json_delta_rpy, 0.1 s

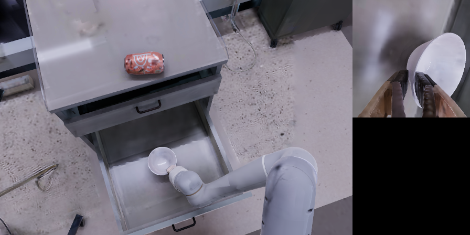R 476 -63 -424, 51 17 -84, 81 24 54, 7. Camera 244 3 829, 34 -14 -93, -38 -93 0

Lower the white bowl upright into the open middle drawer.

{"arm": {"position": {"x": -0.4, "y": 0.3, "z": -1.1}, "grip": 0.00}}
